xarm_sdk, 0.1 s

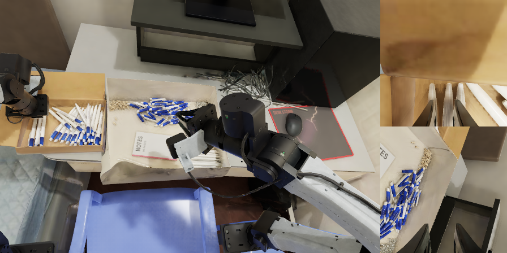R 269 -89 251, 61 57 -54, 41 35 84, 23. L 421 340 27, 30 9 -95, 10 -99 -7, 18. Camera 5 0 715, 46 -20 -87, -10 -98 18
right.set_servo_cartesian([269.1, -89.2, 251.2, 122.9, -1.1, 132.3])
right.set_gripper_position(203)
left.set_servo_cartesian([420.7, 339.7, 27.4, -176.0, -17.7, 4.3])
left.set_gripper_position(152)

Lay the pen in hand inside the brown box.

right.set_servo_cartesian([268.6, -88.3, 248.3, 123.3, -1.3, 132.6])
right.set_gripper_position(208)
left.set_servo_cartesian([417.4, 337.4, 29.6, -176.2, -16.8, 4.2])
left.set_gripper_position(156)
